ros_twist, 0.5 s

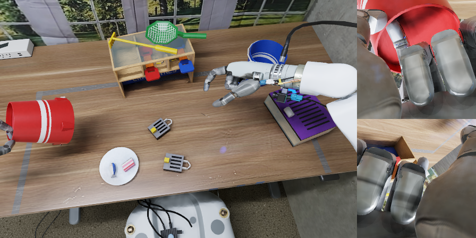R 486 -141 244, -25 65 -72, -97 -18 18, 49, tips -62 -132 235, -58 -193 236, -23 -143 136, -2 -144 133, 17 -150 125. L 443 382 237, 11 -62 -78, 99 14 3, 0, tips -71 157 213, -71 166 214, -45 148 126, -24 151 123, -4 157 116. Camera 158 3 772, 46 -6 -89, -15 -99 -1

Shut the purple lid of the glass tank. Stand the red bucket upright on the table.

right_twist: {linear: {x: 0.003, y: 0.116, z: 0.013}, angular: {x: 0.36, y: 0.13, z: -0.06}}
right_gripper: {position: 0.048}
right_thumb: {thumb_x: 0.000, thumb_y: 0.000, thumb_z: 0.000}
right_index: {index_x: 0.000, index_y: 0.000, index_z: 0.000}
right_middle: {middle_x: 0.000, middle_y: 0.000, middle_z: 0.000}
right_ring: {ring_x: 0.000, ring_y: 0.000, ring_z: 0.000}
right_little: {little_x: 0.000, little_y: 0.000, little_z: 0.000}
left_twist: {linear: {x: 0.006, y: -0.054, z: 0.009}, angular: {x: -0.36, y: -0.02, z: 0.07}}
left_gripper: {position: 0.000}
left_thumb: {thumb_x: 0.000, thumb_y: 0.000, thumb_z: 0.000}
left_index: {index_x: 0.000, index_y: 0.000, index_z: 0.000}
left_middle: {middle_x: 0.000, middle_y: 0.000, middle_z: 0.000}
left_ring: {ring_x: 0.000, ring_y: 0.000, ring_z: 0.000}
left_little: {little_x: 0.000, little_y: 0.000, little_z: 0.000}
